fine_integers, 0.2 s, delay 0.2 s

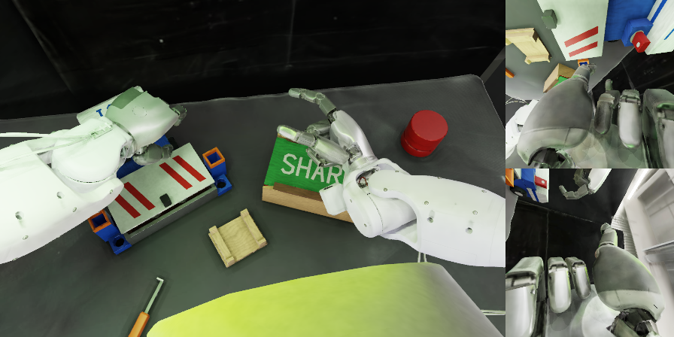R 535 -76 200, 40 91 6, -86 35 38, 95, tips -62 -41 198, -63 -157 198, -25 -78 96, -5 -80 91, 14 -87 81. L 562 130 159, 34 -10 -94, 86 -38 35, 36, tips -48 73 197, -47 118 197, -26 76 99, -5 79 94, 13 84 83. Camera 167 43 784, 44 -7 -90, -16 -99 0
53514,-7594,19968,-6132,15205,12260,9499,-6229,-4134,19836,-6341,-15721,19757,-2482,-7768,9618,-466,-8047,9060,1356,-8699,8148,56231,13032,15899,23839,15630,3343,3575,-4769,7300,19664,-4740,11753,19704,-2631,7646,9874,-524,7899,9383,1338,8445,8333

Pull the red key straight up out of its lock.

53514,-7594,19968,-6132,15205,12260,9500,-6229,-4134,19836,-6341,-15721,19757,-2482,-7768,9618,-467,-8048,9059,1356,-8699,8148,59447,15857,12931,27876,10707,9897,3590,-4771,7299,19664,-4741,11756,19704,-2631,7646,9874,-524,7898,9383,1338,8445,8333
